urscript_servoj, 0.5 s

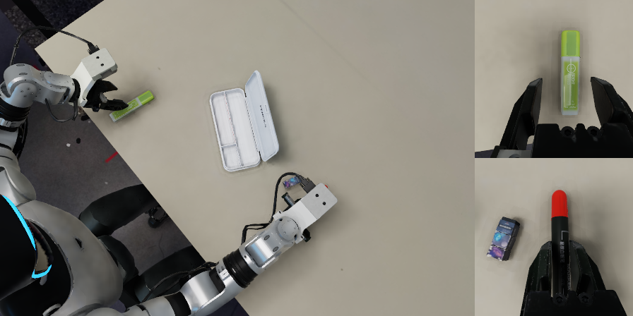R joints -55 -20 -4 37 16 59 5, 438 -184 18, 68 9 -73, 6 -100 -6, 18. L joints -4 58 34 -18 -79 91 11, 246 282 60, 56 -10 -83, -6 -99 8, 50. Camera 258 -165 857, 14 19 -97, 79 -62 -1
servoj([-0.9598, -0.3424, -0.0710, 0.6459, 0.2737, 1.0309, 0.0897]) # right
rq_move(201) # right
servoj([-0.0751, 1.0085, 0.5943, -0.3122, -1.3719, 1.5857, 0.1892]) # left
rq_move(101) # left

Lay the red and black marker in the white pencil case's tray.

servoj([-0.9735, -0.3843, -0.0580, 0.4945, 0.2894, 1.1926, 0.1114]) # right
rq_move(255) # right
servoj([-0.0767, 1.0106, 0.5943, -0.3077, -1.3719, 1.5857, 0.1892]) # left
rq_move(104) # left
